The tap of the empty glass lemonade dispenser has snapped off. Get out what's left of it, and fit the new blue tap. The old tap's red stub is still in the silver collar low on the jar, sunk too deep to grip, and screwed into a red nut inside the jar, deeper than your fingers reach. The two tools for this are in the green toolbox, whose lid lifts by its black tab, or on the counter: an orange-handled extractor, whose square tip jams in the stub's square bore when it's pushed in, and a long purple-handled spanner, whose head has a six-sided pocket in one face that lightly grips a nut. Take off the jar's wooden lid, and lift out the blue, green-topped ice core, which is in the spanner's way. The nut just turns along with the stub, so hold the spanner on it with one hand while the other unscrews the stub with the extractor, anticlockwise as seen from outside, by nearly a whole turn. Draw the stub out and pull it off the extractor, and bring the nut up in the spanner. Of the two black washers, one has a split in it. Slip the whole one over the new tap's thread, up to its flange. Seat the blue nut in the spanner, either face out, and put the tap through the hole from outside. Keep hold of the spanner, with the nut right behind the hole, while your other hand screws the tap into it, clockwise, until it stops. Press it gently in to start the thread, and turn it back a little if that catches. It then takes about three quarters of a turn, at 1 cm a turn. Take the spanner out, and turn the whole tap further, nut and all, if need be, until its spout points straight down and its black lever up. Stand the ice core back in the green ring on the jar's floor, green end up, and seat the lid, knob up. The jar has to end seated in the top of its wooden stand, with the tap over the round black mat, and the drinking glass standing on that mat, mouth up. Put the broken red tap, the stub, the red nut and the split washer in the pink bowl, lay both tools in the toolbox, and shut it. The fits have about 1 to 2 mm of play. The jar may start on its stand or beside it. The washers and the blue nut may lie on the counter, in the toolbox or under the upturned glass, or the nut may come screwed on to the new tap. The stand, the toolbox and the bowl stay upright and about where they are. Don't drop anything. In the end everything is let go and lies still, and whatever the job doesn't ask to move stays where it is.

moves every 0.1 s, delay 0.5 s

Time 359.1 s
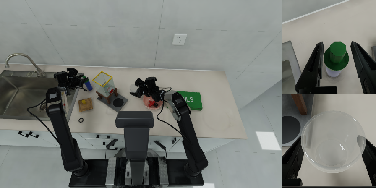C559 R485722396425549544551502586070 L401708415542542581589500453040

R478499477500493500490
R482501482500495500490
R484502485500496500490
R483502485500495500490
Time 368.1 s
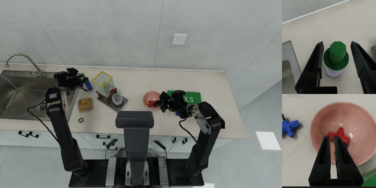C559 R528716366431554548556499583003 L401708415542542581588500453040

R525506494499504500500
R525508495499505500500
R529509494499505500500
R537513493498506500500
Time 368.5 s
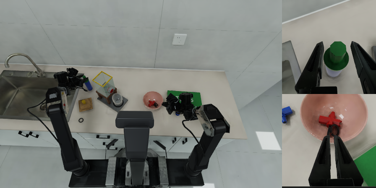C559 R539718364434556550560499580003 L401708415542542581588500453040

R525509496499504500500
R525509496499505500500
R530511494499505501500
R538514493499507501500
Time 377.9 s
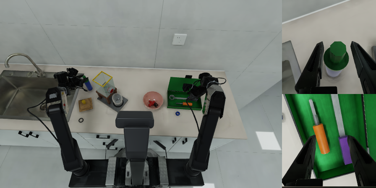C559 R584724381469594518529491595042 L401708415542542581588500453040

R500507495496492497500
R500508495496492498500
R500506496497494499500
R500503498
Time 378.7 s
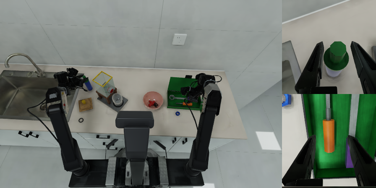C559 R584729378474596503510500599042 L401708415542542581588500453040

R500507498500500500490
R499514498500500500490
R499521497499499500494
R498522497
R499518497
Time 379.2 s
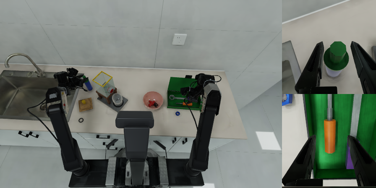C559 R584729377474596502509500600042 L401708415542542581588500453040

R498515497
R499513499
R499512498
R499508498
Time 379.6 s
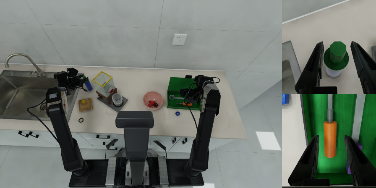C559 R584734377474597503509499600033 L401708415542542581588500453040

R499507498
R499508499
R499509499
R499510498
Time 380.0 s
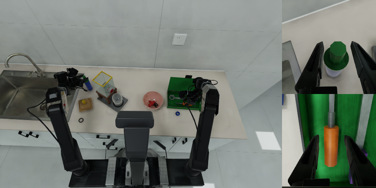C559 R583740377474597502508500600033 L401708415542542581588500453040

R499508498
R500505498
R500502499
hold
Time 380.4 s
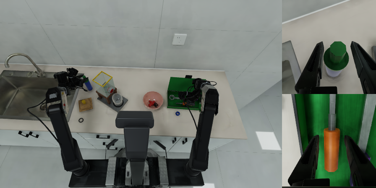C559 R583742377474597502508500600033 L401708415542542581588500453040

hold
R500501499499500500467
R500501499499500500467
R500501500500500500480
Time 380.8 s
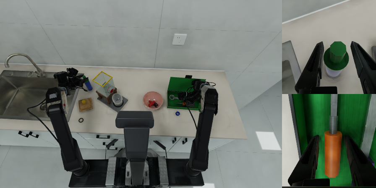C559 R583744377474597502508500600033 L401708415542542581588500453040

R500502500500500500480
R500501500500500500480
R501493500
R501485501
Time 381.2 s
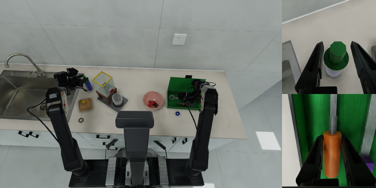C559 R583744377474597502508500600021 L401708415542542581588500453040

R501474501
R502465503
R502458504
R501456504503501500490
R501472504
R501486504
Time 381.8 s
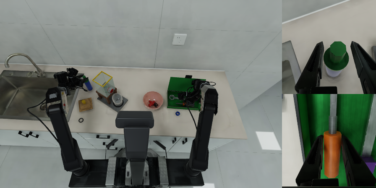C559 R583742376474596499508503600022 L401708415542542581588500453040

R501495502
R501498500
R501498501
R501498501
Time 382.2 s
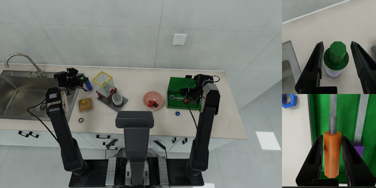C559 R583728377474597501508502600022 L401708415542542581588500453040

R501498500
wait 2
R491498497499503502490 L496492492
R482497494499505505490 L491484485
R471496489497507508490 L495480475501502503500
R464494487496508509490 L501480469502504506500
R467494488497506508490 L506486469501504505500
R470495488497505507490 L512493470502504507500
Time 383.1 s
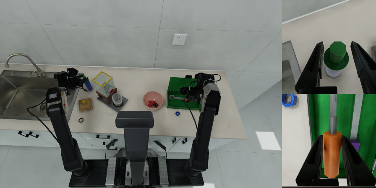C559 R583728376474596501510502599022 L401708414543542580588500453040

R470495488495506508490 L519498470503505509500
R467495487494506508490 L524500469503506509500
R477497491496504506490 L519499478502505506500
R477496491496504506490 L519499478502505507500
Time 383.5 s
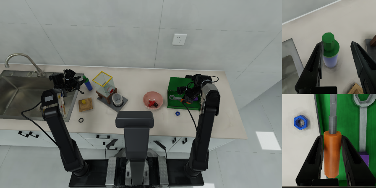C559 R571726373463593501521507598022 L400701404544543579586506449040

R473495490494506507490 L520499474503506509500
R468495487494505508490 L525499468504508509500
R477496490496502505490 L518498478503505507500
R478497490495503505490 L518500478502505507500
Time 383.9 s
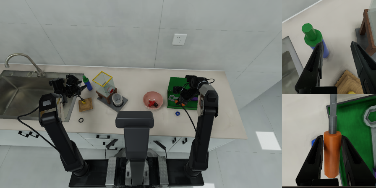C559 R562725370455589499528515595022 L406701394544545578582515445040

R474496490493505506490 L521500474503506508500
R469495487492504507490 L525499468504507509500
R477496491495502505490 L518499477503505507500
R478497491494502505490 L518499478503506506500
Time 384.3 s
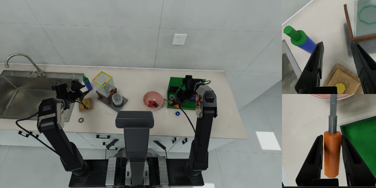C559 R552723366447585497534525591022 L414701383545547576574527439040

R475496490491504506490 L521499475504507508500
R470496488490503507490 L526499469504508510500
R478498491494501504490 L519498478503506507500
R478499490493502504490 L521499480503506506500
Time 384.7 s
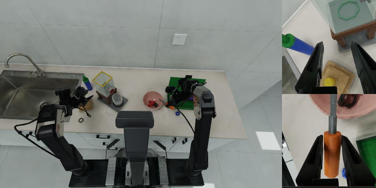C559 R543722363440580494538535586022 L420701374545549575567537435040

R473498488490503505490 L524502478504507509500
R469497486489502506490 L530501473504509510500
R467496487488502506490 L531500474505510510500
R466496486486502506490 L533501475505511511500
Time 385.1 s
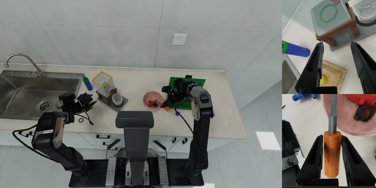C559 R534720361434574489539546580022 L427701365546550573556547432040

R470497488489501505490 L528502479505509509500
R470497489489501504490 L530500480506510509500
R467495488486501505490 L531500479507510510500
R471496489489500504490 L528499481505509508500
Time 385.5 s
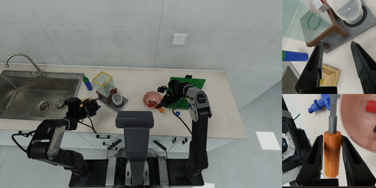C559 R525718357428568484540559570022 L436702356546552572544557430040

R471498489489500503490 L530500483506510508500
R469496488486500503490 L533501484507510509500
R471495488488499504490 L531502486506510508500
R472497488488499503490 L532504486506510508500
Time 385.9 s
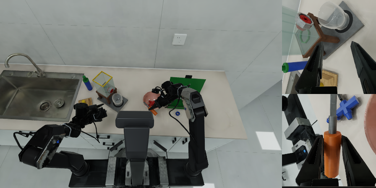C559 R513716353423559475538573556022 L447703349546554570527567431040

R470497488486499502490 L534503485508510509500
R472496489488498502490 L532503485506509508500
R473497489488498501490 L533503485507509507500
R473497489487498501490 L534501487509509507500
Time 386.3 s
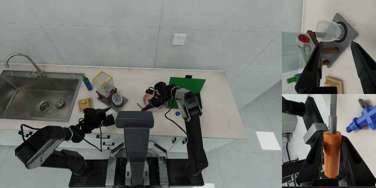C559 R501714348419549466534585540022 L459703342548553570508577436040

R473497489489497501490 L533502487508509506500
R483499492493498501490 L520502491504506504500
R493500496 L517500493504504502500
R498501498 L516500494505503503500
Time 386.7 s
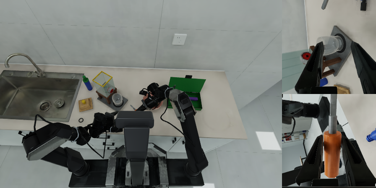C559 R492713345418541459532591526022 L469704337549552570494582443040

R499499499 L517501493504504503500
L514501494503504502500
L512500496503503501500
L510500497503502502500
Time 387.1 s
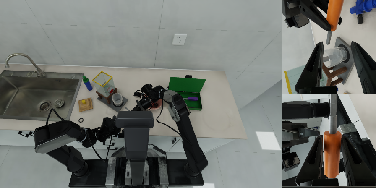C559 R484712343419535453531594515022 L478705333552549570483586452040

L509500497503502502500
L509500496502502501500
L509500496502502501500
L507500497502502501500
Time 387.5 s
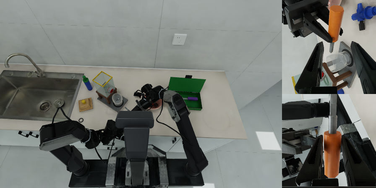C559 R484712343419534453531594514022 L483705331553547570479588457040

L505499499
L502499500
hold
hold
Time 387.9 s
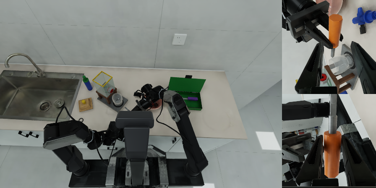C559 R484712342419534453531594514022 L486705329554546571475589461040

hold
L506505507
L511509513
L508509512
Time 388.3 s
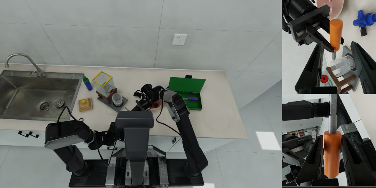C559 R484712342419534453531594514022 L487705329554546571475589462040

L506507512
L507506511
L507506511
L505506509
L503503507
L503503506
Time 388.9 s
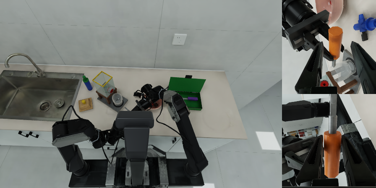C559 R484712342419534453531594514022 L491708332555546570474589462040

L504503506
L504504507
L504504507
L502503506
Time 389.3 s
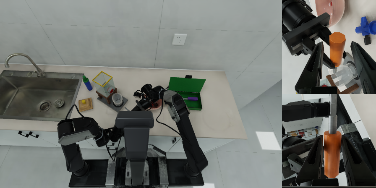C559 R484712342419534453531594514022 L493710335555546570474589462040

L501501503500500501460
L500500502500499501460
L500499501500499500473
L500499502500500499479
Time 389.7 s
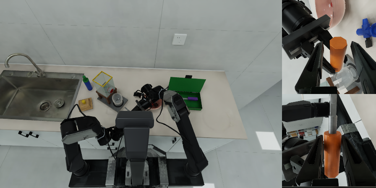C559 R484712342419534453531594514022 L495711337555546570474589462040

L500499502501500499479
L499500501500500500479
hold
hold
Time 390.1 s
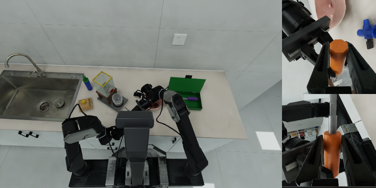C559 R484712342419534453531594514022 L496711338555546570474589462022

hold
hold
R500500499500500500520
R500500499500500500520
R500500499500500500517
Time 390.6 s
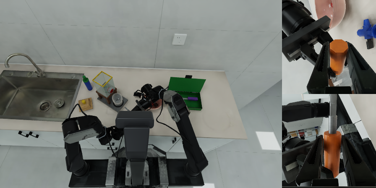C559 R484712343419534453531594514022 L496711338555546570474589462022

hold
hold
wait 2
R506498505
R512496509
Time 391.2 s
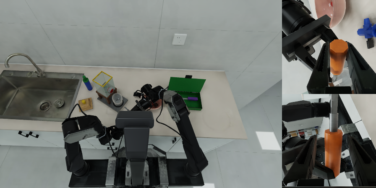C559 R484712342419534452531594514040 L495711338554546570474589462022

R520492515 L497500506499498502490
R525490519 L494499513498497504490
R522496516504501499500 L488497525497495507490
R517501512507501499500 L484496534496493509490
R510502506505501499500 L489495527497494506490
